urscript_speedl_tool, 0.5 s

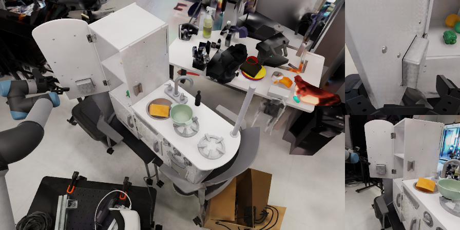R -614 972 909, 67 50 55, 64 0 -77, 85. Camera 1304, -1 81 58, 100 1 0

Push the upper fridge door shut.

speedl(in_tool([-0.011, 0.052, -0.019, -0.06, 0.00, 0.03]), a=5)
rq_move(1)
